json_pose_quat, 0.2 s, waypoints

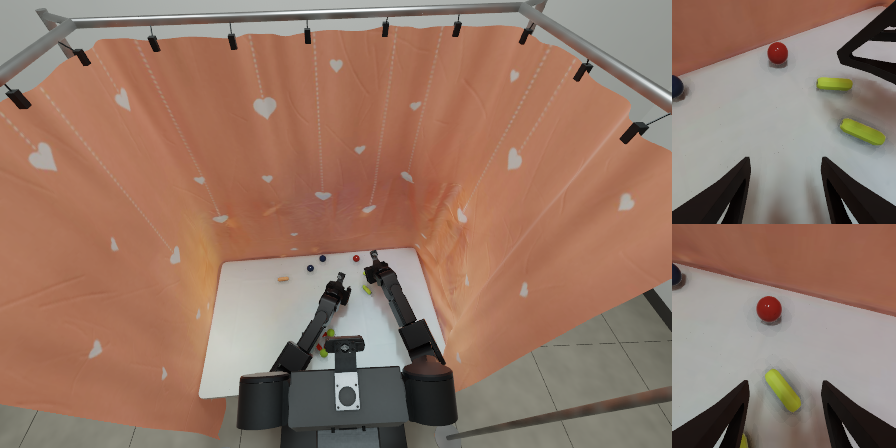R 559 -150 81, 68 25 -69, 34 -94 0, 53. L 480 -19 72, 73 -36 -58, -44 -90 1, 53. Camera -117 26 1252, 63 -2 -78, -3 -100 -1
{"right": {"position": [0.559, -0.150, 0.081], "rotation": [0.068, -0.905, -0.158, -0.390], "gripper": 0.053}, "left": {"position": [0.480, -0.019, 0.072], "rotation": [0.107, 0.866, -0.201, 0.445], "gripper": 0.053}}

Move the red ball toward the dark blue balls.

{"right": {"gripper": 0.054}, "left": {"position": [0.520, -0.029, 0.070], "rotation": [0.119, 0.859, -0.219, 0.447], "gripper": 0.054}}
